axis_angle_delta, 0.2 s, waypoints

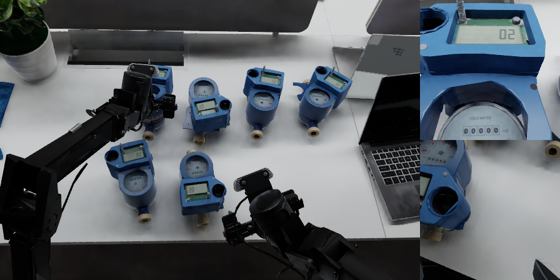R 253 -108 146, 59 27 -76, 41 -91 0, 87. L 562 147 93, 73 -7 -68, -8 -100 2, 87. Camera -1 0 871, 50 -2 -87, 3 -100 4

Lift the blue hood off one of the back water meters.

right position: 0.0 0.0 0.0; rotation: -0.51 -0.23 -0.83 0.1; gripper: 8.8
left position: 0.4 -0.1 2.7; rotation: -0.15 -0.99 0.00 2.8; gripper: 6.6
